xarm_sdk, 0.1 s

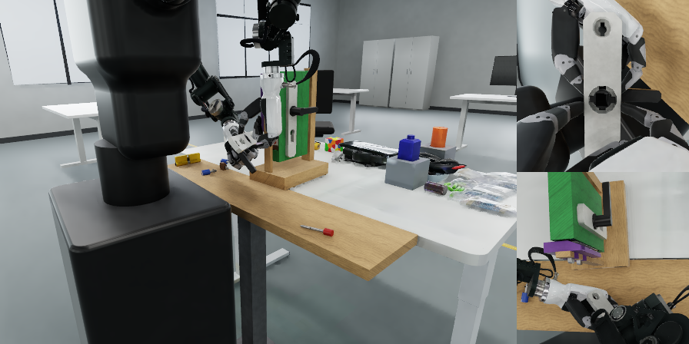R 224 -78 176, -42 63 -65, 40 -52 -76, 37, tips -3 107 205, -4 165 212, -13 120 143, -34 125 145, -52 130 146. L 217 -61 162, -59 -76 27, 37 -55 -75, 23, tips 11 114 205, 12 158 210, 20 120 144, 41 126 145, 59 131 145. Camera -231 -769 348, 55 78 -30, 81 -58 -1
right.set_servo_cartesian([223.9, -78.3, 175.7, -130.9, -1.6, 35.4])
right.set_gripper_position(301)
right.move_thumb(-2.9, 107.2, 204.7)
right.move_index(-4.0, 164.8, 211.8)
right.move_middle(-12.7, 120.2, 143.3)
right.move_ring(-33.8, 124.7, 144.7)
right.move_little(-51.8, 130.4, 146.1)
left.set_servo_cartesian([217.2, -60.5, 161.7, -70.2, 37.4, 154.8])
left.set_gripper_position(183)
left.move_thumb(10.7, 114.4, 205.3)
left.move_index(12.2, 157.7, 210.0)
left.move_middle(20.2, 119.6, 144.0)
left.move_ring(40.6, 125.6, 145.0)
left.move_little(58.5, 130.8, 145.5)

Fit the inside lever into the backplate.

right.set_servo_cartesian([221.8, -76.5, 175.4, -130.9, -0.6, 34.5])
right.set_gripper_position(0)
right.move_thumb(-2.8, 107.1, 204.7)
right.move_index(-4.0, 165.1, 211.9)
left.set_servo_cartesian([217.4, -62.5, 164.6, -69.4, 37.5, 155.6])
left.set_gripper_position(0)
left.move_thumb(10.7, 113.9, 205.4)
left.move_index(12.2, 157.6, 210.0)
left.move_middle(20.2, 119.7, 144.0)
